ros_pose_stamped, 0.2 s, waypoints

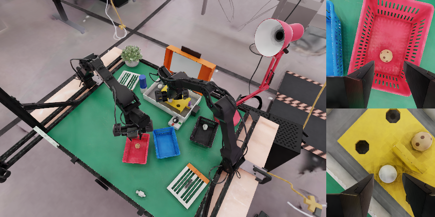R 162 -30 62, 22 22 -95, 69 -72 0, 37. L -147 -26 93, -23 -22 -95, -67 75 -1, 37. Camera -389 -344 914, 46 31 -83, 55 -83 0
right_pose: {position: {x: 0.1619, y: -0.0304, z: 0.0623}, orientation: {x: -0.916, y: -0.368, z: -0.144, w: 0.061}}
right_gripper: {position: 0.0369}
left_pose: {position: {x: -0.1466, y: -0.0264, z: 0.0931}, orientation: {x: 0.352, y: -0.922, z: 0.061, w: 0.147}}
left_gripper: {position: 0.0372}

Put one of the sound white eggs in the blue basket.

right_pose: {position: {x: 0.1628, y: -0.0292, z: 0.0564}, orientation: {x: -0.916, y: -0.368, z: -0.144, w: 0.060}}
right_gripper: {position: 0.0373}
left_pose: {position: {x: -0.1466, y: -0.0265, z: 0.0933}, orientation: {x: 0.352, y: -0.922, z: 0.061, w: 0.147}}
left_gripper: {position: 0.0376}
